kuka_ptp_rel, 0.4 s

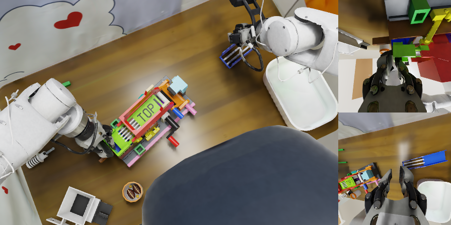R joints 20 -16 -28 -111 24 33 30, 471 -307 201, 52 16 -84, -5 -97 -22, 20. L joints -15 -62 42 -81 -72 38 -56, 335 135 128, -44 -26 -86, 33 -94 11, 3. Camera 179 25 1030, 20 -9 -98, -42 -91 0

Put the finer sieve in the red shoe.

L: PTP_REL {A1 -0.83, A2 -2.19, A3 1.47, A4 0.91, A5 -2.47, A6 -0.70, A7 0.51}
L: GRIP(0.0)
